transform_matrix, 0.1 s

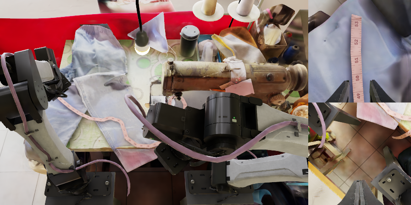R 30 -42 297, 5 29 -96, 66 -73 -19, 0. L 353 366 64, 28 29 -92, 72 -69 0, 19. Camera -116 -2 835, 48 -2 -88, -2 -100 1
right matrix: 0.753 0.657 0.046 0.030 0.620 -0.730 0.286 -0.042 0.221 -0.187 -0.957 0.297; gripper: 0.000
left matrix: 0.637 0.720 0.275 0.353 0.660 -0.694 0.286 0.366 0.397 -0.001 -0.918 0.064; gripper: 0.019

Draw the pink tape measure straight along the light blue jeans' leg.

left matrix: 0.634 0.719 0.285 0.353 0.664 -0.695 0.277 0.368 0.397 0.014 -0.918 0.059; gripper: 0.020
